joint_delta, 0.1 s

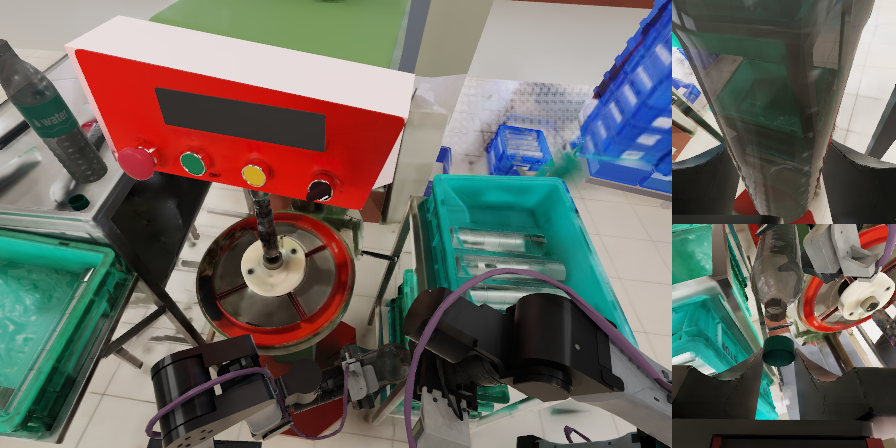R joints 68 81 98 -91 3 -100, 141 -76 277, 16 25 -95, 19 94 28, 29. L joints -61 104 15 84 9 15, 173 -36 66, 34 -93 -10, -92 -31 -24, 66. Camera -48 70 805, 64 -1 -77, 2 -100 3

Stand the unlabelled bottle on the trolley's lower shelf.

R504482438542501503471 L500500500500500500460
